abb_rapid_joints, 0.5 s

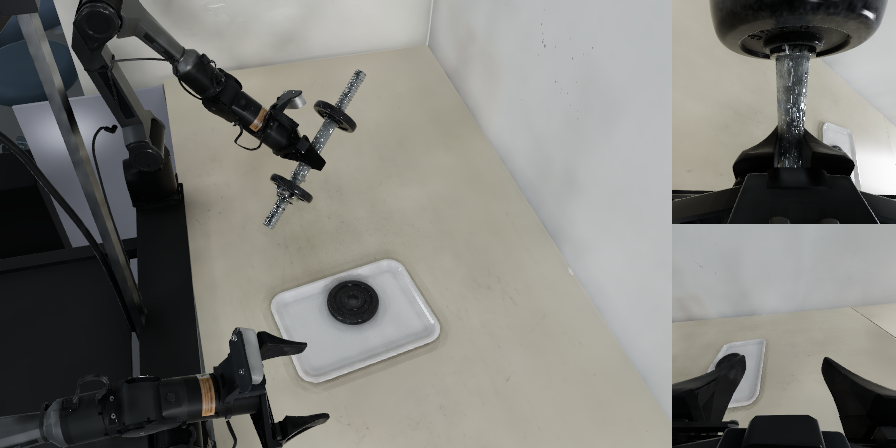R joints -1 0 1 22 22 -12, 177 -280 182, 94 9 -32, 5 -99 -14, 100. L joints -8 79 -21 37 -15 -74, 307 224 122, 70 -25 -67, 21 -82 53, 22. Camera 98 -745 994, 17 66 -73, 97 -25 0
T_ROB_R: MoveAbsJ [-0.9,0.2,1.1,22.2,21.7,-12.5], vmax, fine, tool0;
T_ROB_R: g_MoveTo 99.6;
T_ROB_L: MoveAbsJ [-8.1,78.7,-20.6,37.1,-14.5,-74.4], vmax, fine, tool0;
T_ROB_L: g_MoveTo 22.2;

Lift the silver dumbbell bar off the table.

T_ROB_R: MoveAbsJ [-0.4,1.2,0.7,22.4,21.2,-12.5], vmax, fine, tool0;
T_ROB_L: MoveAbsJ [11.2,80.9,-21.4,61.7,-50.0,-90.3], vmax, fine, tool0;
T_ROB_L: g_MoveTo 0.0;
